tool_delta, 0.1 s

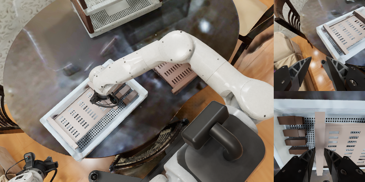R -164 1103 418, -13 99 11, -69 -1 -72, 22. L -380 1034 108, -14 86 48, 96 0 27, 43. Camera 1209, 0 93 37, 100 0 0

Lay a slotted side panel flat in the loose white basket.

R502497514500500500478 L500500500500500500501
